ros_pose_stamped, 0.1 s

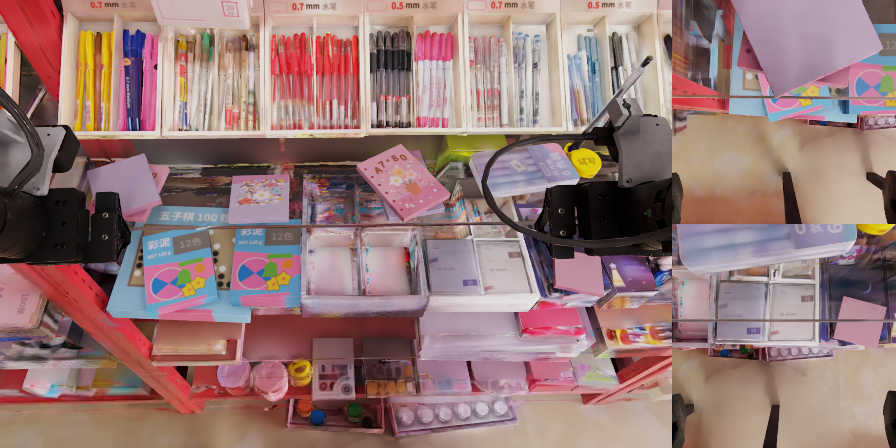R 276 -270 319, 50 2 -87, 3 -100 0, 98. L 275 279 306, 45 -1 -89, 3 -100 2, 98. Camera 5 8 712, 57 -2 -82, -2 -100 1
right_pose: {position: {x: 0.2761, y: -0.2696, z: 0.3191}, orientation: {x: -0.966, y: -0.013, z: -0.256, w: 0.004}}
right_gripper: {position: 0.0982}
left_pose: {position: {x: 0.2753, y: 0.2787, z: 0.3057}, orientation: {x: 0.973, y: 0.017, z: 0.232, w: 0.008}}
left_gripper: {position: 0.0982}

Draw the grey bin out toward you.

right_pose: {position: {x: 0.2801, y: -0.2618, z: 0.3205}, orientation: {x: -0.962, y: -0.027, z: -0.272, w: 0.013}}
left_pose: {position: {x: 0.2713, y: 0.2716, z: 0.2983}, orientation: {x: 0.967, y: 0.024, z: 0.253, w: -0.002}}
left_gripper: {position: 0.0926}
